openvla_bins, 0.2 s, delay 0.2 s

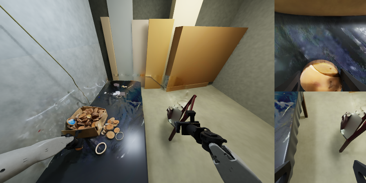R 304 216 521, 1 4 100, 100 0 -1, 89. L -526 485 695, -12 68 73, 98 -2 17, 57. Base. Camera 854, 0 -81 -58

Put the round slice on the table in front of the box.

128 128 128 128 128 128 252 122 128 135 130 126 128 45 128 128 128
